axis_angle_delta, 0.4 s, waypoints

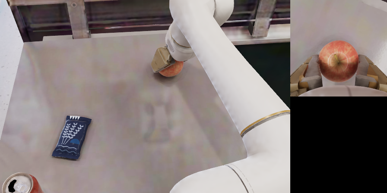R 794 -169 40, 40 14 -90, 33 -94 0, 76. Camera 165 -8 675, 63 -9 -77, -15 -99 0

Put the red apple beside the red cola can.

position: 0.0 0.0 0.0; gripper: 3.4
